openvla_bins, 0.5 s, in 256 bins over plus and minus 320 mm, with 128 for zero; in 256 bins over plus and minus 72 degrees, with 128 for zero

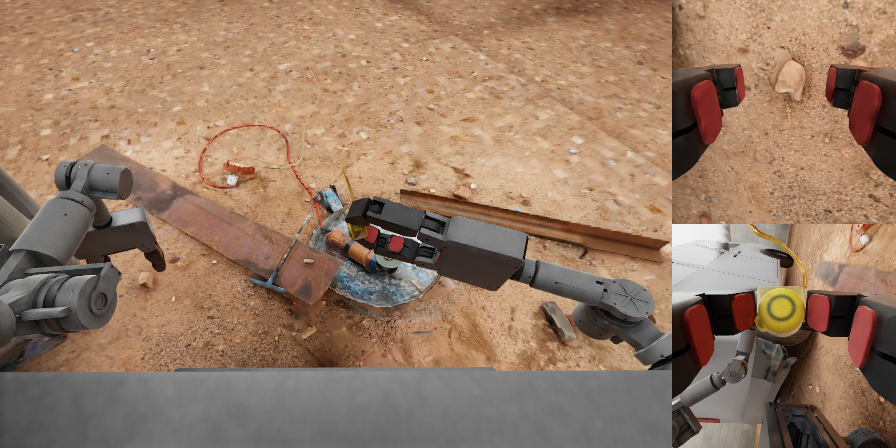R 37 -3 633, -91 -26 33, 19 45 87, 32. L -610 142 981, -22 52 83, 91 -20 37, 106. Base. Camera 951, 0 -59 -80

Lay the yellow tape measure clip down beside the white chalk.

101 147 155 160 143 87 54 128 128 128 128 128 128 255 128 128 128
